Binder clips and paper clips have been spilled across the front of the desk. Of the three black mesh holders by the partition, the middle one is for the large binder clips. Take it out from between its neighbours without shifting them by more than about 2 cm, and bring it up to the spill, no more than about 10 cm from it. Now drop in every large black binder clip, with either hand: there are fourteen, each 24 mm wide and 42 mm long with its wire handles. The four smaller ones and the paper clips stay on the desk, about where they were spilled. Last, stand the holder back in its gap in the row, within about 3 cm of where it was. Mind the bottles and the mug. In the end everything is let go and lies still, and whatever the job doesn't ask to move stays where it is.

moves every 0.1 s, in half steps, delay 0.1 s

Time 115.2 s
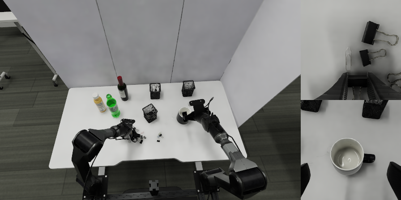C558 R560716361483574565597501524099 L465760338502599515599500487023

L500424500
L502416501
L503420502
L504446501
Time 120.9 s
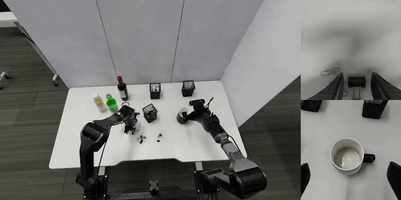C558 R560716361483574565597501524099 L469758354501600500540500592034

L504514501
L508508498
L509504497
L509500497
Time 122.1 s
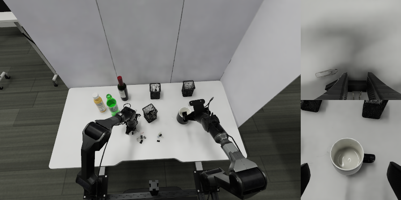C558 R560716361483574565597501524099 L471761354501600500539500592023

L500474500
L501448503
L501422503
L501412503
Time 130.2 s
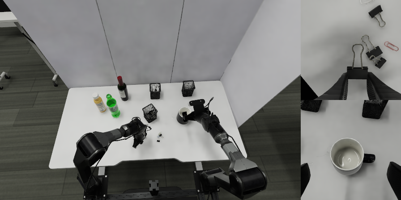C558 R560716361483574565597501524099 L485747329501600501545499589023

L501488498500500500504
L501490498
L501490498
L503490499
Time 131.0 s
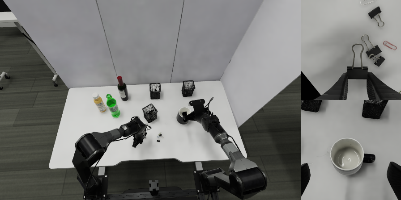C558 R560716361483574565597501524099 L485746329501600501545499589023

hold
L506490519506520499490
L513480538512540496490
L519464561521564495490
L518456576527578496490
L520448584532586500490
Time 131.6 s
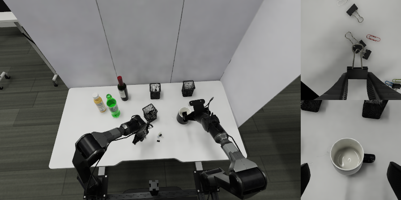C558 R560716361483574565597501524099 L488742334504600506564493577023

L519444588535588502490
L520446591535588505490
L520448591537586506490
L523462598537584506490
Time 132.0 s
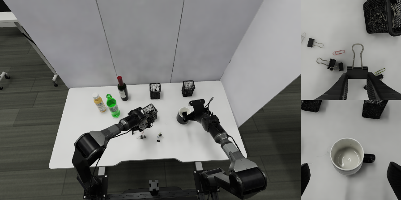C558 R560716361483574565597501524099 L491732347511597521594483530023

L525476602534584507490
L525496605532576507504
L526508600528566505500
L520528577520544502500
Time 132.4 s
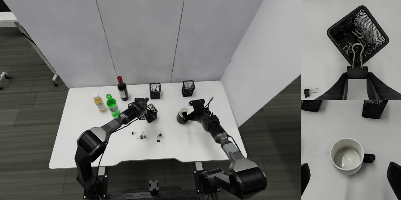C558 R560716361483574565597501524099 L494729363519593531598485484023

L516540557513526499500
L509534536507512497514
L507520522504504498511
L504506515504502498506
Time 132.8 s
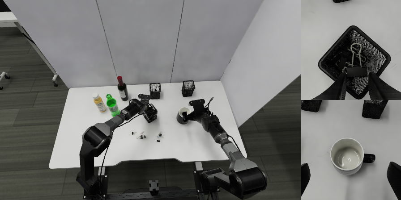C558 R560716361483574565597501524099 L495734369522592532595487473031

L504498512
L496488492504512501500
L488478475502524504500
L476482443501550513500
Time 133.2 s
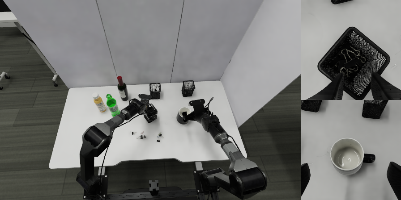C558 R560716361483574565597501524099 L495733368523592532594487469034

L468492420499570519500
L466516411499584523505
L467530414497590525505
L470540424499592523500
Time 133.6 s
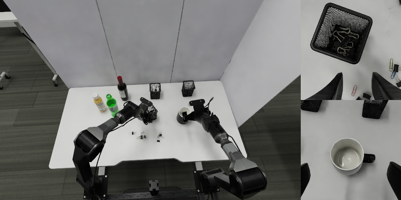C558 R560716361483574565597501524099 L490732356524594523577496436037

L471546429499592523500
L473550433497592522500
L473552433495594521500
L477546438495584518500
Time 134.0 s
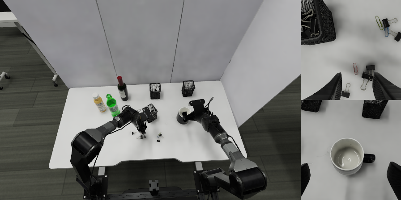C558 R560716361483574565597501524099 L483739345519598508528503404038

L478540444494574513500
L486540464494546508500
L493544478495522504500
L498534489497506501500
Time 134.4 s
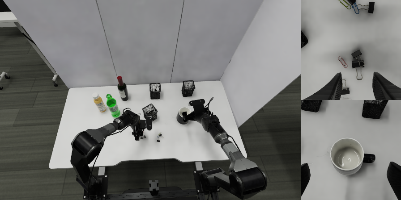C558 R560716361483574565597501524099 L481743340515599501496502400038

L497526493
L499518497
L501514498
L499514497
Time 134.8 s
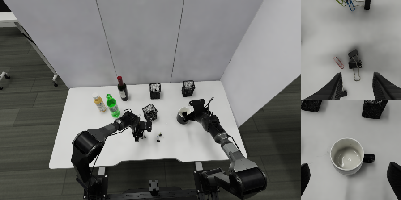C558 R560716361483574565597501524099 L481745339515599501496501400038

L499514497
L499512497
L498508499
hold
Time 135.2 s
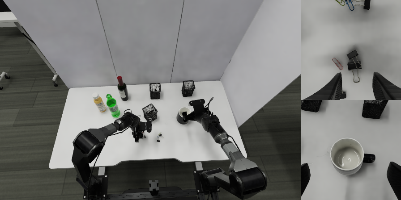C558 R560716361483574565597501524099 L481746339515599500497501400038

hold
hold
hold
L501524503499502502500
L504548505
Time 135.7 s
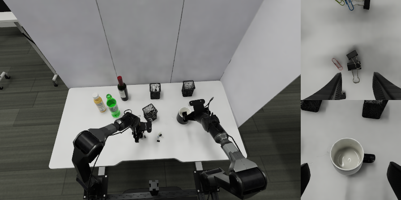C558 R560716361483574565597501524099 L481747339515599500496500400038

L504560505
L502558504
L501544503
L501532503
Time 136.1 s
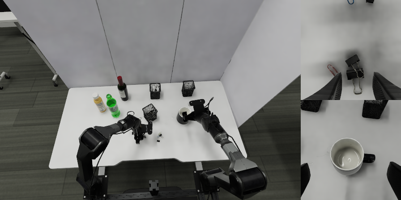C558 R560716361483574565597501524099 L481757339514599499495500400038

L501522503
L501516503
L499510502
L500508500
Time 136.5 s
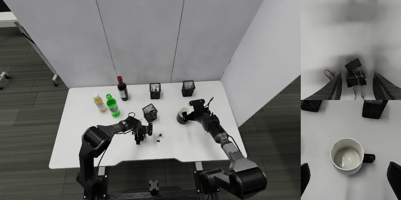C558 R560716361483574565597501524099 L481760339514599499495500400038

L500504500500502500478
L500502500500502500478
L500500500500500500488
L500500500500500500493
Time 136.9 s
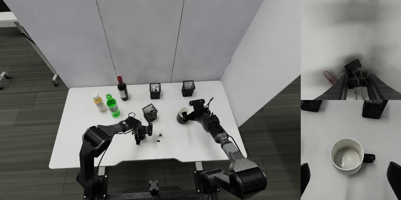C558 R560716361483574565597501524099 L481761339514599499495500400024

L499500502500500500493
L499500502500500500493
L488486504
L477474509
L478460507
L487448501
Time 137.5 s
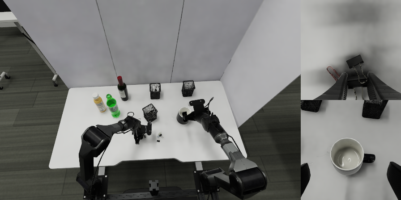C558 R560716361483574565597501524099 L480760340515599500495501400024

L499428494
L511408495
L511426498
L508454498
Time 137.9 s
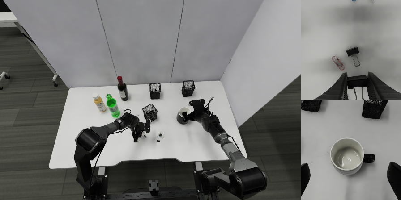C558 R560716361483574565597501524099 L479748340515599499495500400024

L503480499
L502486501
L502486501
L503486502
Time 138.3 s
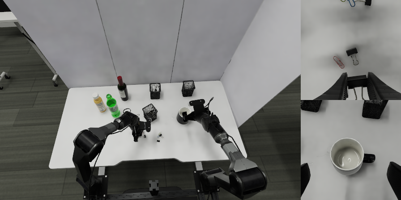C558 R560716361483574565597501524099 L480747340515599499495499400024

L503488502
L502492501
hold
hold
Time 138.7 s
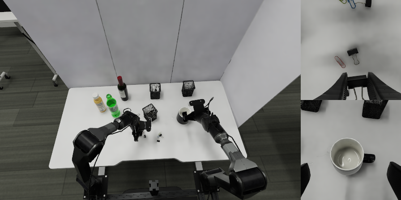C558 R560716361483574565597501524099 L480746340515599500495500400024

hold
hold
L512480528507488497484
L526458554512476494490
L538432582519462486490
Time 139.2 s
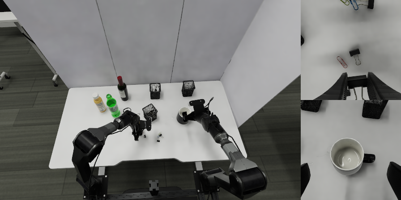C558 R560716361483574565597501524099 L481744342516599502498502400024

L542418597523454484490
L546422609522448481490
L548432618522446481490
L546468617519452484490
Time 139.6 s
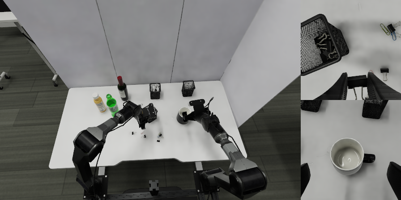C558 R560716361483574565597501524099 L489730358523595520523514404024

L546498614515460486490
L534530584508474491490
L523548562506484495490
L509540536504492498514
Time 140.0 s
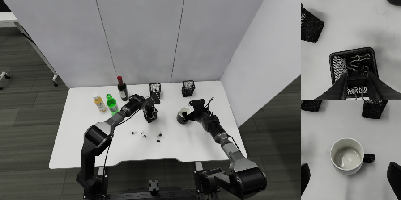C558 R560716361483574565597501524099 L497730374523592532544519412024

L504524522504496498510
L501508516504498498507
L500500514
L481486496503494495500
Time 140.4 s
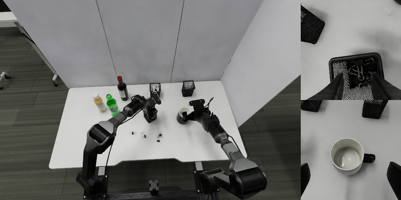C558 R560716361483574565597501524099 L497732375523592532545519413034

L460474477503488492500
R466500511498492499500 L426468442503478488500
R433500520497484501500 L400466419505468482500
R391498527496476499500 L385460409508460478500
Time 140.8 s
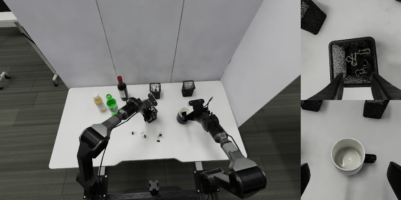C558 R556716363481575563596502527099 L488727365524591535553518417034

R368498526497472498500 L383452410508456474500
R357502518497470498500 L385452406509454472540
R354506511497470498500 L385458402509452472540
R353510499497470498500 L392480399506454473540
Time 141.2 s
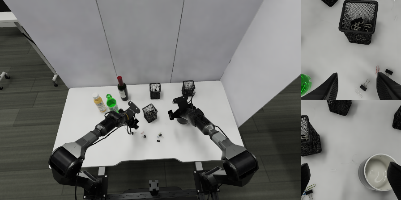C558 R533717367471576558590502543099 L468719348526586544574512434067

R353514491498472496500 L400496402506456473532
R368526494498476496500 L418510417506462477519
R384540500498482496500 L434516433506468480507
R423542510499488497500 L462512464505480486500
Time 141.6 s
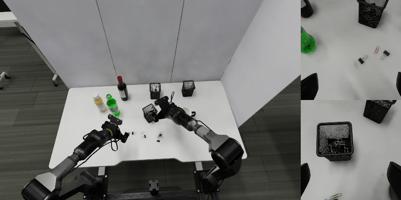C558 R511722366465579551583502555099 L454719331526582552588503452099

R451538518 L484506489505490493500
R474518516 L496502502503496495500
R485500511 L499502504
R492490509 L499502504
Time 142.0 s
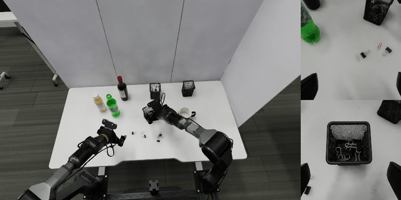C558 R506729367465580549582501557099 L452719329525580554590501456099

R493488507 L501504503
R493490507
R494490505
R495492504
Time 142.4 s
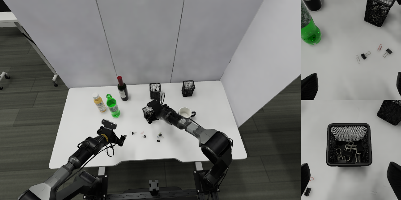C558 R505728368464579550582501557099 L452720330526580555590501457099

R496494502
R497496501
hold
hold
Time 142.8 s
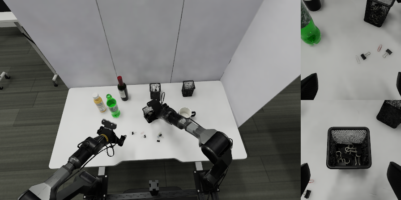C558 R505727368464578550582501557099 L452720330526579555590501456099

hold
R493518514
R487536530
R480550540
R481556542
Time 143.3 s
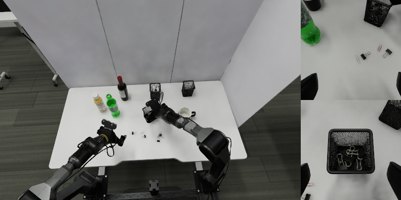C558 R503731370463579550582501558099 L452720330526579555590501456099

R482554544
R482552544
R486542534
R491534528
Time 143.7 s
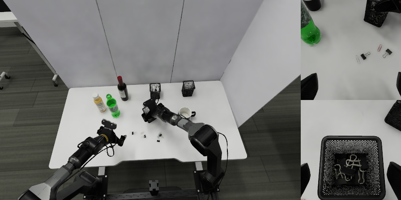C558 R498741377463579550581501558099 L452720330526579555590501456099

R496520519
R500512514
R502504511502502501460
R504502508502502501460
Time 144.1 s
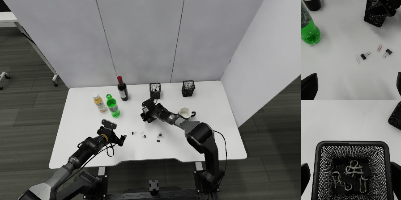C558 R497744378463579550581501558086 L452720330526579555590501456099

R505500506500502500460
R507500505500502500470
R507500505500502500470
R507500505500502500470
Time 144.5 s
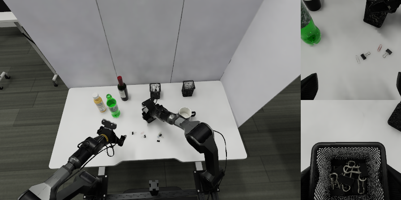C558 R497744379463578550581501558076 L452720330526579555590501456099

R505496503
R505492503
R503470502
R503448502
R502442501
R499442502
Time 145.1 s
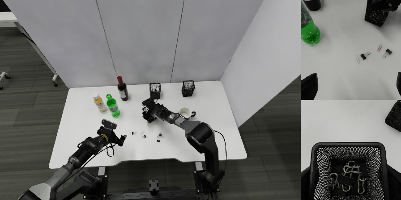C558 R498741379465580549582500557076 L452720330526579555590501456099

R497456501
R497470501
R497476501
R497478501
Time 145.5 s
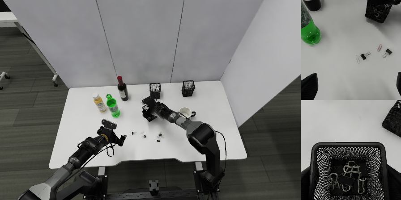C558 R498739379465580549582500557076 L452720330526579555590501456099

R497478501
R496476502
R497480501
R497486501
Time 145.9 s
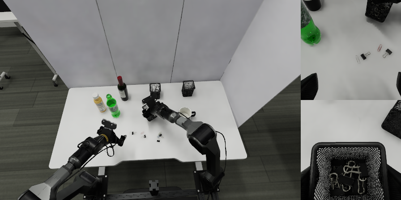C558 R498736379464579550582500557076 L452720330526579555590501456099

R500494500
hold
hold
hold
